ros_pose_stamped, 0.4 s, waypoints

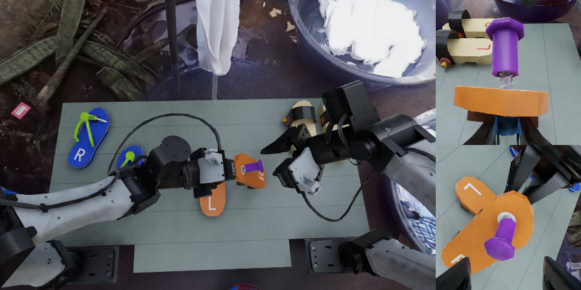R 202 -133 309, -3 73 -69, 71 50 50, 55. L 197 -48 245, 12 -88 -45, -99 -10 -6, 17. Camera 55 3 883, 31 -3 -95, -3 -100 2
right_pose: {position: {x: 0.2022, y: -0.1328, z: 0.3094}, orientation: {x: -0.348, y: -0.849, z: -0.361, w: 0.165}}
right_gripper: {position: 0.0548}
left_pose: {position: {x: 0.1967, y: -0.0478, z: 0.2447}, orientation: {x: 0.622, y: -0.583, z: 0.404, w: 0.332}}
left_gripper: {position: 0.0171}

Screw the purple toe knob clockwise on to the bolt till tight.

right_pose: {position: {x: 0.2005, y: -0.1146, z: 0.2875}, orientation: {x: -0.346, y: -0.843, z: -0.369, w: 0.180}}
right_gripper: {position: 0.0553}
left_pose: {position: {x: 0.1967, y: -0.0475, z: 0.2439}, orientation: {x: 0.623, y: -0.582, z: 0.404, w: 0.331}}
left_gripper: {position: 0.0000}
